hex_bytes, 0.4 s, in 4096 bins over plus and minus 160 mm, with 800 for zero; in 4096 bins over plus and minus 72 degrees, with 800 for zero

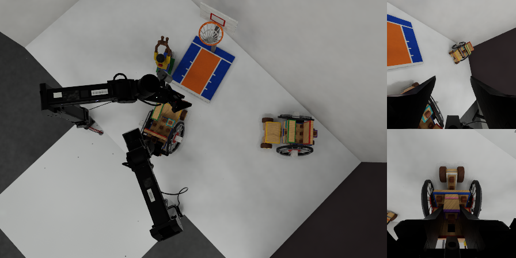R -163 1092 67, 14 94 31, -92 1 40, 31. L -30 967 211, 87 49 -8, 38 -74 -55, 75. Camera 1233, 0 99 11, 100 0 0

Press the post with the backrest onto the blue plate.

8047F38118037F77FCFFF80080080080080080021F
